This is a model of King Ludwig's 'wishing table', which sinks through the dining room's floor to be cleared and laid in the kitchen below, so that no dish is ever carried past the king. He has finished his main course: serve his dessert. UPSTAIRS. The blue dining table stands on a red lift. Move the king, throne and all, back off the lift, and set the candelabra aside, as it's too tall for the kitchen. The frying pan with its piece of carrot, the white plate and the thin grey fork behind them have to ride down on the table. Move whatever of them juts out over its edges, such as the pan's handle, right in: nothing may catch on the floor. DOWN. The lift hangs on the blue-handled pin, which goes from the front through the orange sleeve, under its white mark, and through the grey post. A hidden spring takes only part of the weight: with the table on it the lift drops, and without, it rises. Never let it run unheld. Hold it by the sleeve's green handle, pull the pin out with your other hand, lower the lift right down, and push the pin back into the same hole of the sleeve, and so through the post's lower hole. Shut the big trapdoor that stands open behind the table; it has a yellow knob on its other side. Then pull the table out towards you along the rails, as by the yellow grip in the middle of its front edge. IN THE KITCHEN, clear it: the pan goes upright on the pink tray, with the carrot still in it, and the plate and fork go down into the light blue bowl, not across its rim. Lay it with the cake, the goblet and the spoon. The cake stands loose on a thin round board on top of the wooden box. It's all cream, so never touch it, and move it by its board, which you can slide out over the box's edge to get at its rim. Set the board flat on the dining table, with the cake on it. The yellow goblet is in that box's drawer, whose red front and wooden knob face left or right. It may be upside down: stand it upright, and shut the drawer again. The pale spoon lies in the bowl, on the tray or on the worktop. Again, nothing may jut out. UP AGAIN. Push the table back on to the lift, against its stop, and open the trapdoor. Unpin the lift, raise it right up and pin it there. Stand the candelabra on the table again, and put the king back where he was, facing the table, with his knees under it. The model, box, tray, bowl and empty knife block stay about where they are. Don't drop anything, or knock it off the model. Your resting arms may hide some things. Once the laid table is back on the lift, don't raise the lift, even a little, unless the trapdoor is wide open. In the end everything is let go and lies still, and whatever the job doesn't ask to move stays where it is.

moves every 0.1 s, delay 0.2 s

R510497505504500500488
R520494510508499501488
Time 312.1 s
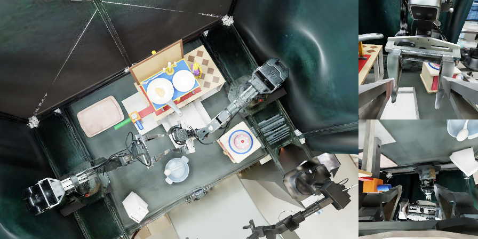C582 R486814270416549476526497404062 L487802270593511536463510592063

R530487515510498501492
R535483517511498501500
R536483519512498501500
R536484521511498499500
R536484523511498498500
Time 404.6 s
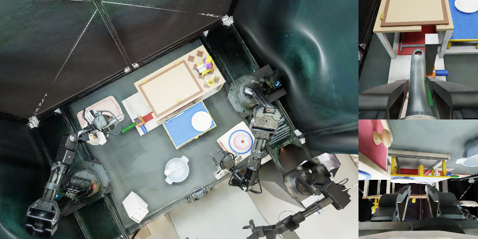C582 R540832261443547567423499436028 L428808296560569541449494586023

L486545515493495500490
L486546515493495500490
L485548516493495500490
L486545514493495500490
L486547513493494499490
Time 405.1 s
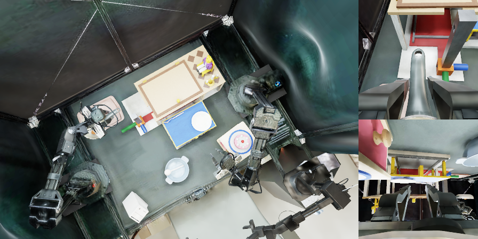C582 R540832261443547567424499436028 L421820305558569544444494583023

L486548514493494499490
L487546512493495499490
L486546511493495499490
L486548512493495499490
L488545510493495499490
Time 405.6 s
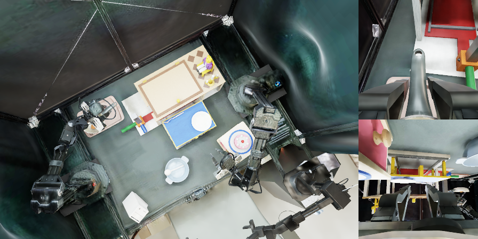C582 R540832261443547567424499436028 L415832314554569548439494579023

L488544509494494498490
L489541509494494498490
L490537508494495498490
L494534504494497499490
L496530502495498499490
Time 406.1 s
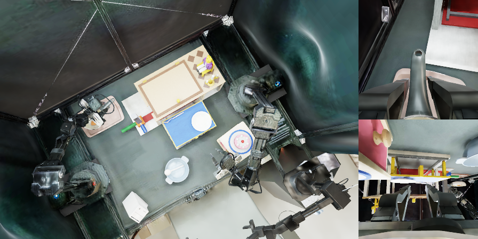C582 R540832261443547567424499436028 L409845320551570550433495574023

L497527501496499499490
L498524499496500498490
L499522497496500498490
L500521496496500498490
L501521495496500499490
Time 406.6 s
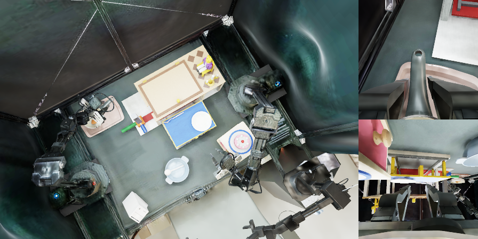C582 R540832261443547567424499436028 L407851323550570551432495573023

L502521494495500499490
L502522493495500499490
L502521493495500498490
L502517493496500498490
L502515492495500499490
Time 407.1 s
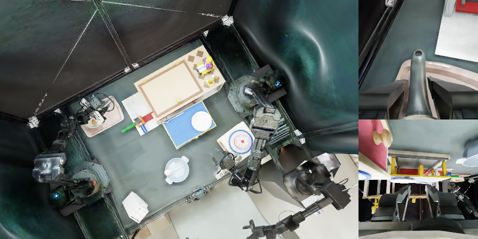C582 R540832261443547567424499436028 L407855324550570551431495573023

L502514491495500499490
L503514491495501499490
L503514491495501498490
L503511492496501499490
L501508494
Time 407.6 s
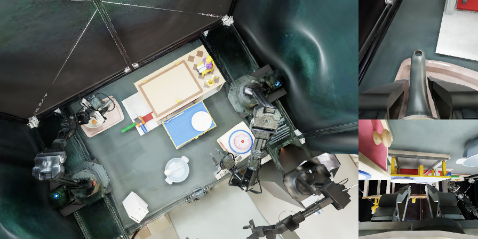C582 R540832261443547567424499436028 L407857324550570551431496573023

L501505495
L500503497
L500503497
L500502498
L500502498
L500502498
hold
L500502498
R495501498499496497500 L500501499500500500515
R490503496497494494500 L500501499500500500515
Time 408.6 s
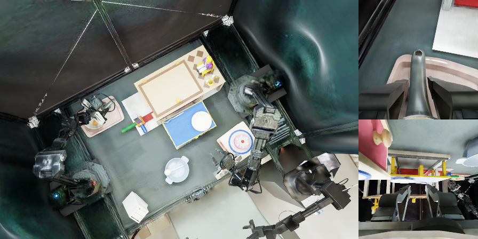C582 R540832261443547567424499436028 L407858323551571549432498573023

R484504493495490492500 L500490500500500500512
R480504493494488490500 L500478503
R476505491494485489500 L500468504
R474506490494483489500 L500463506503501500500
R472506489494482490500 L499471509504501501500
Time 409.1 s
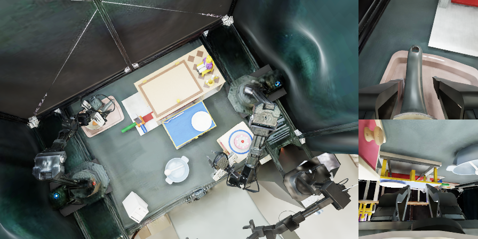C582 R535834258441557557433504426028 L408857320551573546431502573038

R472507489494481491500 L499480509505501501500
R471507488494480492500 L499487509504500501500
R471507487495480492500 L499488509504500500500
R471507487496479493500 L499489509504500500500
R471507488496479494500 L499488510504500500500
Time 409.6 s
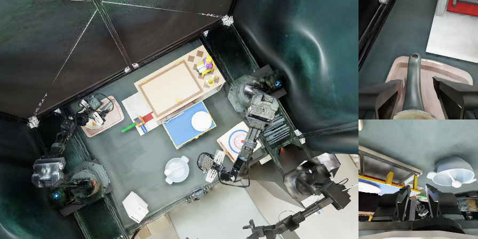C582 R523838253438571534458506410028 L408852320551573546432502573038

R471507487496478496500 L499491507503500500500
R470507487496478497500 L499494505
R470507486496478498500 L499497503
R470507487496478499500 L500499502
R471507487497478500500
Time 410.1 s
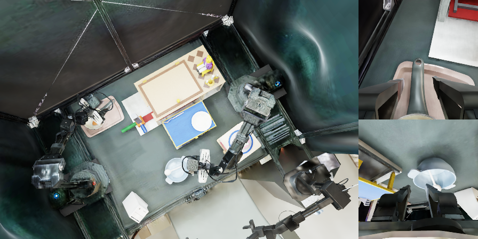C582 R510841247437577509490504401028 L407849322551571548432500573038

R474506488497480501500
R482506491498485501500
R485507492499488501500
R488509493500489501500
R489511494500490500500
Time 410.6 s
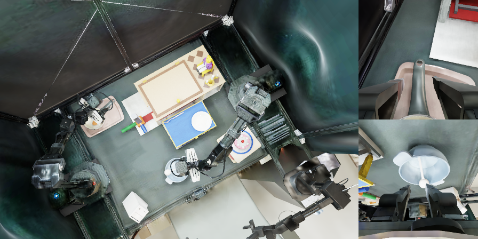C582 R499842242436576488518500402028 L407849322551571548432499573038

R490510495500492500500
R493509496500494500500
R494508495499495500500
R493508495499494500500
R492507496500494500500
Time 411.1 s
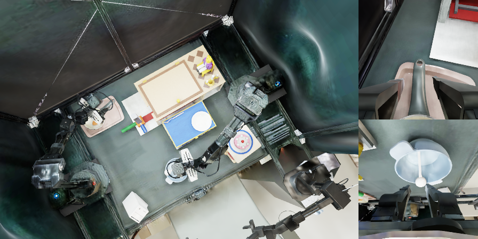C582 R495843240437575480530500405028 L407849322551571548432499573038

R492507496500494501500
R494506496499497500500
R497504496
R498503497
R499503497
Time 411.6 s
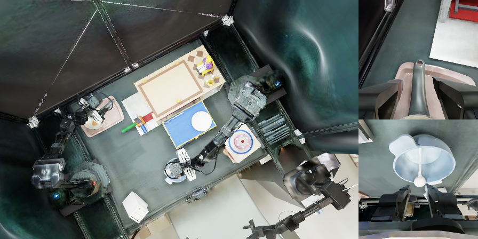C582 R492845239437574475537500407028 L407849322551571548432499573038

R499503497
R499503497
R499502498
R499501499
hold
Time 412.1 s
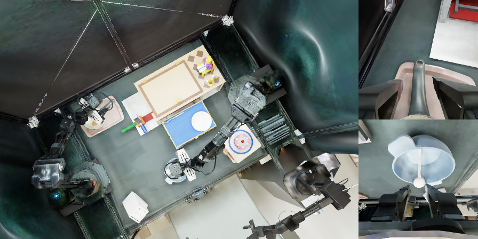C582 R492845239438574475537500407028 L407849322551571549432499573038

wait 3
R500509499
R500517499
R500517500
R501516500
R501515502
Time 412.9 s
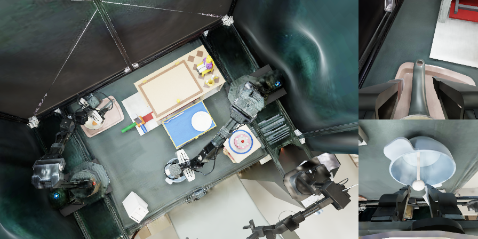C582 R491848238438574474537499407028 L407849322551571549432499573038

R502515503
R503513504
R503513504
R503511504
R503511504
